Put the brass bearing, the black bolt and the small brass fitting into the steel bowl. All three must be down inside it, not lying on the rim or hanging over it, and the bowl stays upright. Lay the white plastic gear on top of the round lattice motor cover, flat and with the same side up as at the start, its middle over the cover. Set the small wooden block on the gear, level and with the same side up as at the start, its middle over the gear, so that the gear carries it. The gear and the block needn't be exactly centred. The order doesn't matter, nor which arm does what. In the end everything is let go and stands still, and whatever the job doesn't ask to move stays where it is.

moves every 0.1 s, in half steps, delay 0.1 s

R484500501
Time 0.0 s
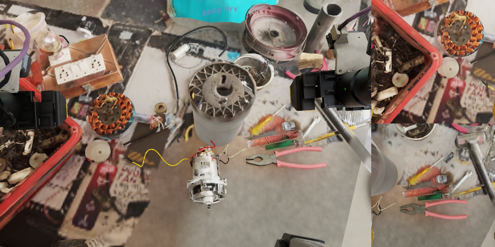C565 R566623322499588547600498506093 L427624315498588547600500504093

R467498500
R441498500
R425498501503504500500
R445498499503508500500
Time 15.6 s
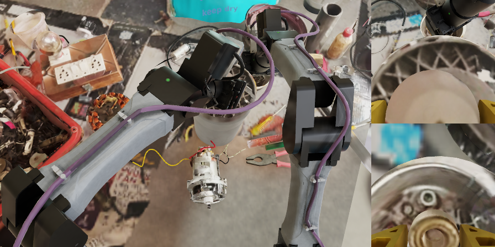C565 R548689385493591540599504510037 L518640342536571560587499450069

R502494511504502496490 L518502505
R502494511504502496490 L518502505
R502494511504502496490 L515502505
R502494511504502496490 L515502505
R502494511 L513502505
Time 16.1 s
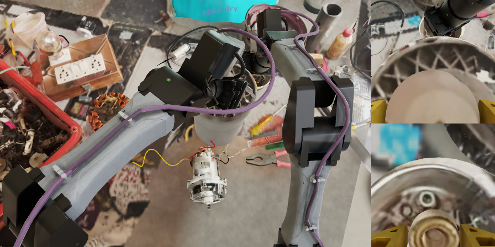C565 R549689385493591540599503510037 L519640342537571560586499449069

R502494509 L508504503
R501494507 L504504502
R500494506 L503504500
R500494506 L501504499
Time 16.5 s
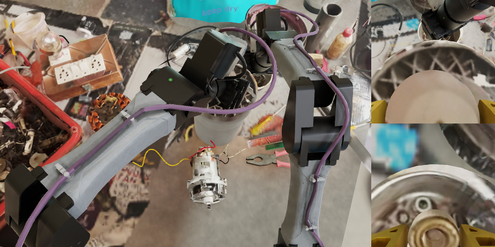C565 R549689386495591541600501509037 L520640342538570561586499448069

R500494503 L500504500
R499494501 L500504500
R499494501
R499494501
R500494500
R499494501 L499504499
R499494501 L499504499
R499496501 L499504499
R499496501 L499504499
R499496501 L499504499
R499496501 L499504499
L499504499
L499504499
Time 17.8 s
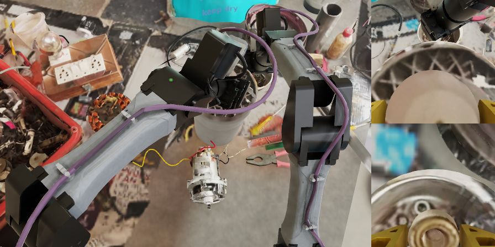C565 R549688387495591542600501509037 L521640343538570561586499448069

L499504499
L499504499
R499498499500500500514 L499504499499498501517
R499500499500500500507 L499504499499498501517
L499502499499498501513
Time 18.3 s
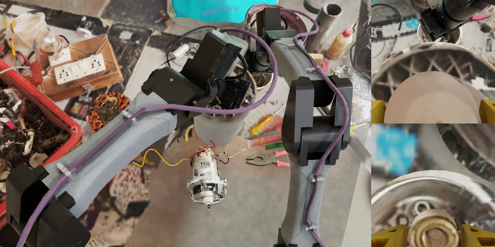C565 R549688387495591542600501509046 L522640343538570561586498448084

R502502496 L492498494
R502502496 L492498494
R502502496 L492498494
R499502496 L492498494
R502486496 L486484488
R502470496 L481470482
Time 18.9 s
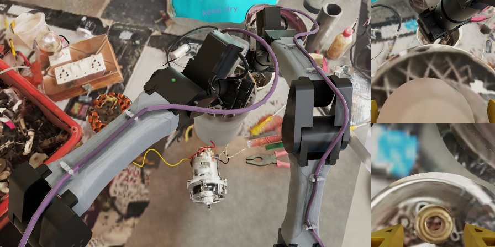C565 R549688387495591542600501509044 L521641343538570561586498448084

R506446486497500500500 L464448470
R510424475 L449426460
R519426453494500500500 L430414450
R528430433492502500500 L417402448507500496500
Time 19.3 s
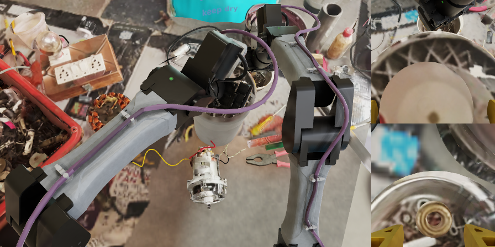C565 R549684385495592540600501509044 L517640338534576556586499449084

R537434420492502500500 L416390452513500491500
R528458430489500500500 L433412472513500491500
R529478422486498499500 L430430472512500492500
R528490415483498499500 L429446470510500493500
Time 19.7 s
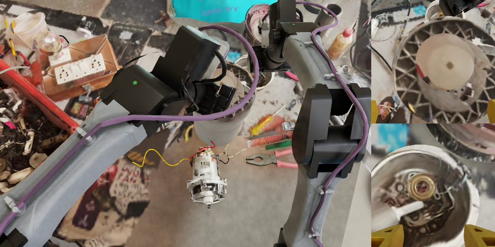C565 R555676378497592539600501506044 L508629332535574557586499449084

R534492395480498499500 L417444462512500495500
R529482419487498498500 L432436470514502492500
R529478422489496500500 L431432469516502491500
R528484418489496500500 L428442466514504492500
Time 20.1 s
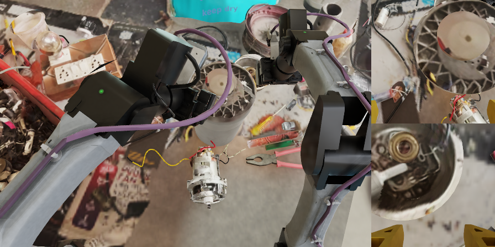C565 R560677367498595532600500504044 L498626327535575557586499449084

R533492399483496499500 L415450461513502493500
R525490420486496499500 L436452469513502493500
R525492420487496501508 L446452471514504492500
R523496416487496501508 L450458472514506492500
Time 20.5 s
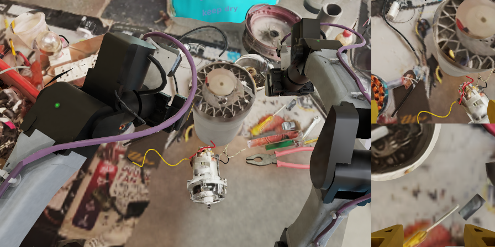C565 R565677358499596527600500503045 L488624322534575557587498450084

R527504405484496501505 L443464473513504493500
R520496424487496501500 L454462477516504494500
R514500438489496502500 L465460480516504494500
R508508444491494502500 L472464482516504494500
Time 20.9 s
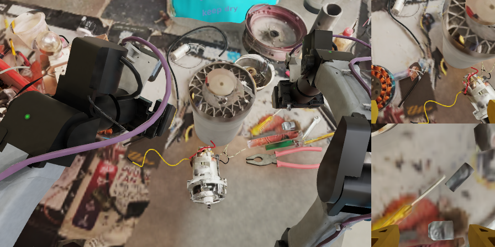C565 R569678348500597523600499502051 L481623319534575556587498450084

R508512441489496502500 L472468485514504495500
R509510448491496502500 L474468486516502494500
R504500463494496503500 L479464489516502494500
R500500470497496503500 L485464492516502494500
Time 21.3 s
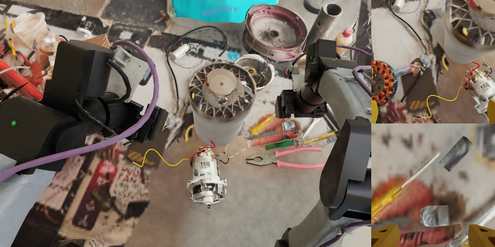C565 R572682342500598517600499502051 L477623317535576555586497450084

R497502479 L490464495516502494500
R497506481 L492464497519502494500
R498506486 L493462498519502494500
R498508489500496503500 L493462498519502494500
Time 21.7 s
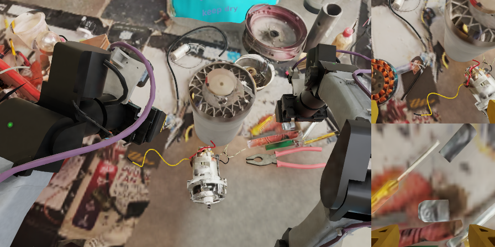C565 R571684340500599516600500502051 L477624316535576555586497449084

R498504489 L496464501517500492500
R498500491 L500474506514500495500
R498500489 L502486509509500498500
R498500489 L504496510
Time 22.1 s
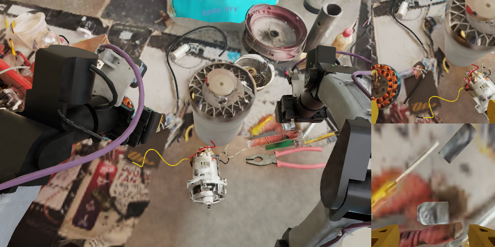C565 R572684341500599517600500502051 L476619315537571559586498449084

R496500487 L502500509
R496500487 L500502506
R495500488 L501504504
R496496493 L500506503
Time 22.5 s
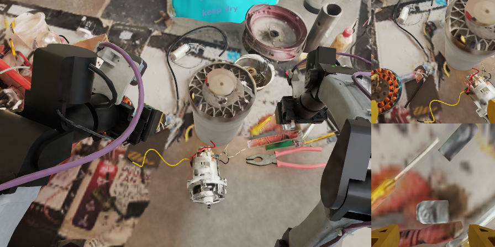C565 R572685339499599515600500503051 L476618316538570561586499448084

R496494496 L500506503
R497494497 L500506503
R500494497 L500504503
hold
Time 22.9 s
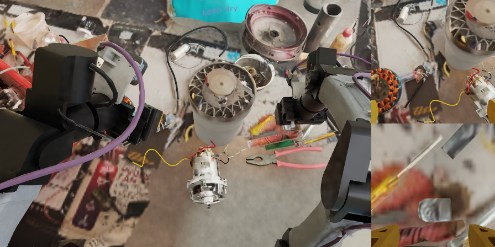C565 R571684339498599516600501504051 L476619316537570560586499448084

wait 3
R499514499499500499500
R500526500497500497500
R500540500
R501544504497500497500
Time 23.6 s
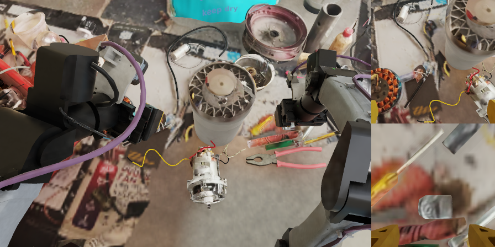C565 R571686338498599515600501504051 L476619317537571560586499448084

R502546509
R502546511
R502546509
R502546509
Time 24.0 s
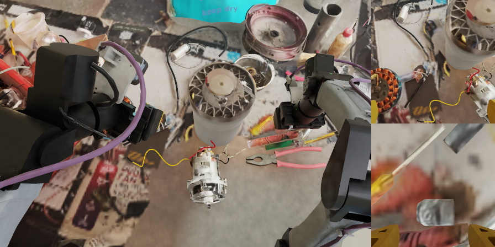C565 R571689338498599516600501504051 L476619317537571560586499448084

R502542509
R502542509
R503542506
R503538506494502497500
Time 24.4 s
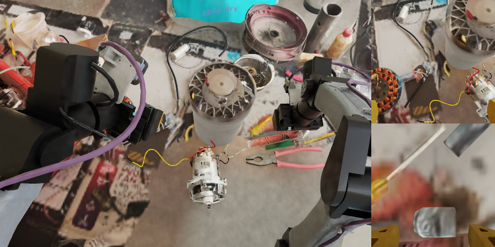C565 R571692338498599516600501504051 L476619317537571560586499448084

R501534504494502497500
R503528506
R504524504
R504524504
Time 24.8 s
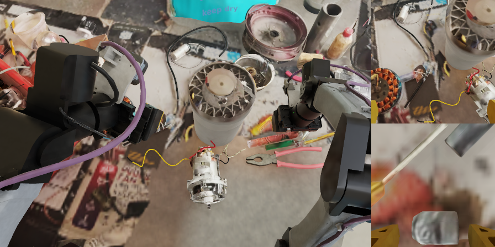C565 R571693338498599515600501504051 L476619317537571560586499448084

R504524504
R501520504
R501510501
R501504499
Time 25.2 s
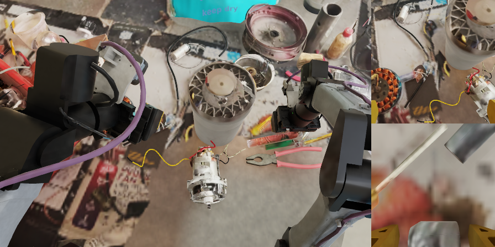C565 R571696339498599515600501504051 L476619317537571560586499448084

R501504499
R501504499
R501504499
hold
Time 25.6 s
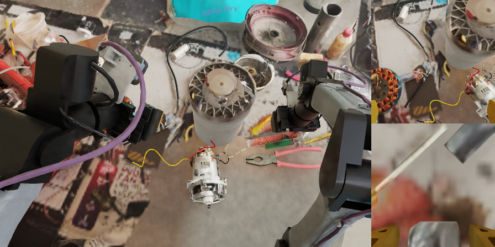C565 R571696339499599515600500504051 L476619317537571560586499448084

hold
hold
R501504499499500501466
R501504499499500501466
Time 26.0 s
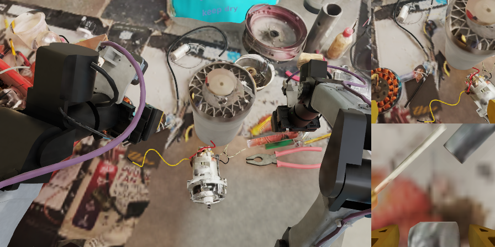C565 R572696339499599515600500503043 L476619317537571560586499448084

R500504497499500501482
R499504496499500501486
R499504496499500501486
R499504496499500501486
R499488496
R499470496
R494446505
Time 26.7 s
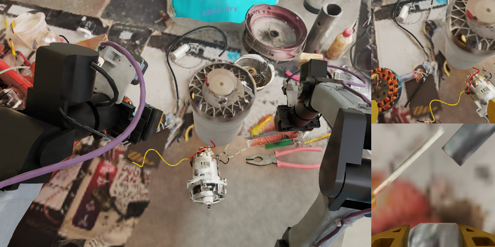C565 R572696340500599515600500503032 L476619316537571560586499448084

R489420518501504501490
R477416543504506502490
R465426557504508502490
R458442558501510501490
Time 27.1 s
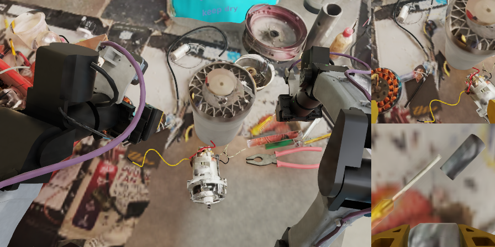C565 R570686347501598518600499501032 L476619316537571560586499448084

R458458558501514501490
R461464558501516501490
R463462564504518499490
R473466544504514499490
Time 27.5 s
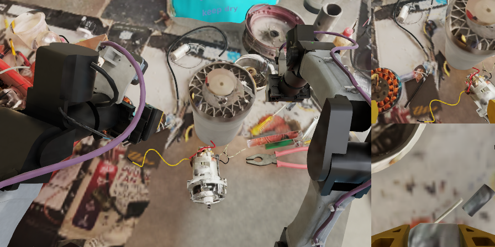C565 R564683357501598519600499497032 L476619316537571560586499448084

R473468544506514497490
R471468548506516497490
R465466568510518496490
R471470551509514498490
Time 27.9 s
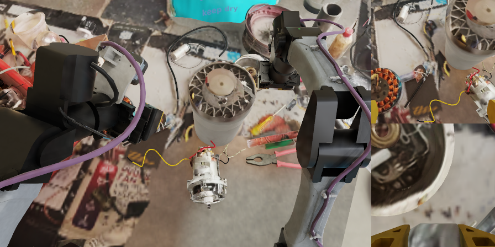C565 R558681369505597522599498489032 L476619316537571560586499448084

R470478550510514496490
R474486546509514495490
R477488551510514496490
R481500539510510496490
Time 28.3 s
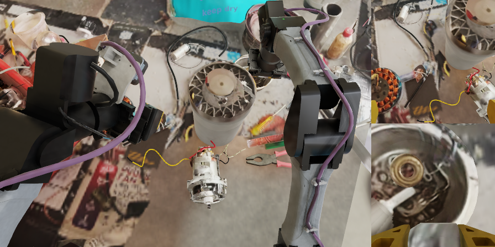C565 R553682377508596526599496483032 L476619316537571560586499448084

R491506522510508496490
R498508515510508496490
R499508517510506496490
R498508515509504498490
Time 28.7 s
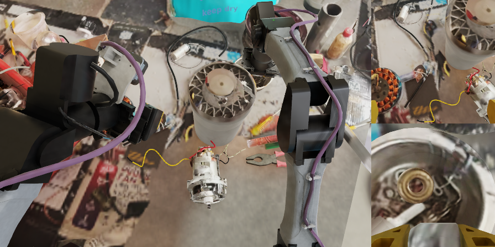C565 R552685379511596526598495480032 L476619316537571560586499448084

R497508514509502498490
R497510511509502498490
R497510508509502498490
R497510511510502499490
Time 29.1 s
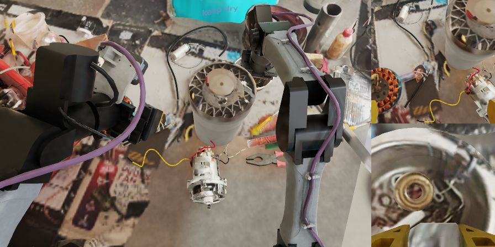C565 R551687380512595528598494479032 L476619316537571560586499448084

R500508506507502499490
R503504500
R506500497
R506500495
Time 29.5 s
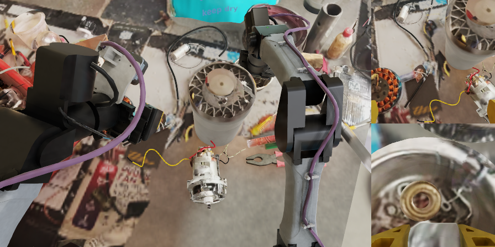C565 R551688381512594531597495478032 L476619316537571560586499448084

R505500493
R505500493
R505500493
R503500492
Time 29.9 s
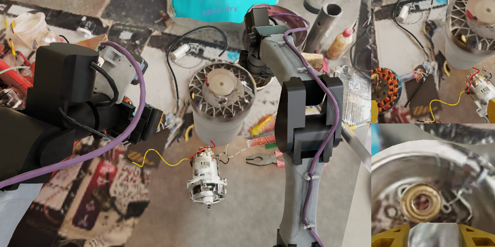C565 R551689381512594532597495478032 L476619316537571560586499448084

R503500492
R503500492
R503494492497500500514
R503490492497500500507
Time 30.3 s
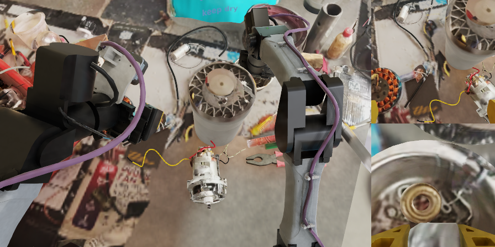C565 R551689382512594532597495478033 L476619316537571560586499448084

R502480490497500500505
R502472487
R506446483494504500500
R514420477491508502500
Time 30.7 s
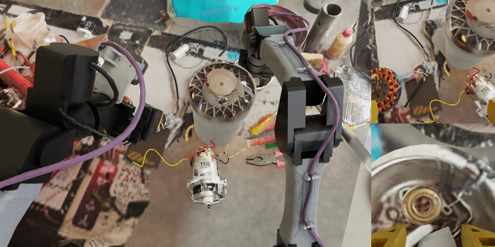C565 R551688381512594532597495478039 L476619316537571560586499448084

R534414460491518505495
R552418453494524508495
R554434453494524508500
R560440445494528511500
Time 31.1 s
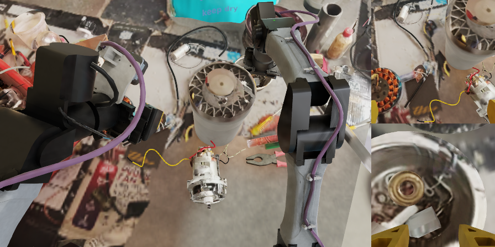C565 R557683376514596524595494469035 L476619316537571560586499448084

R556446440495532513500
R545454440494528514500
R548458440495530515500
R548460443495530515500
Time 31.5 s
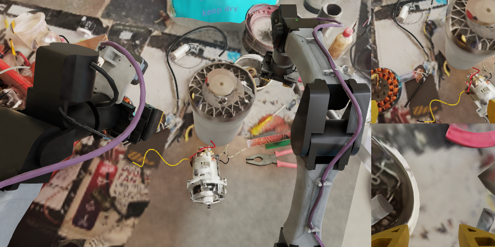C565 R566682369515598516590494456035 L476619316537571560586499448084

R543462444495528515500
R536468453498524513500
R523474463501520513500
R514476471502516511500
